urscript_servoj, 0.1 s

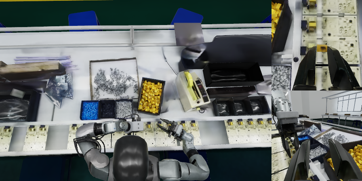R joints -5 -57 33 9 68 -52 61, 214 -140 208, 45 87 18, 89 -46 -2, 28. L joints -66 48 -59 -34 -60 62 -11, 187 -24 135, 1 -62 -79, -100 -2 0, 16. Camera 78 3 1079, 34 -1 -94, 1 -100 1
servoj([-0.0921, -0.9965, 0.5803, 0.1583, 1.1923, -0.9129, 1.0705]) # right
rq_move(167) # right
servoj([-1.1569, 0.8379, -1.0277, -0.6013, -1.0423, 1.0868, -0.1969]) # left
rq_move(205) # left

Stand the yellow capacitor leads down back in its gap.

servoj([-0.0910, -0.9969, 0.5784, 0.1586, 1.1923, -0.9136, 1.0705]) # right
rq_move(166) # right
servoj([-1.2592, 0.6514, -1.0389, -0.4701, -1.1783, 1.3565, -0.0471]) # left
rq_move(255) # left
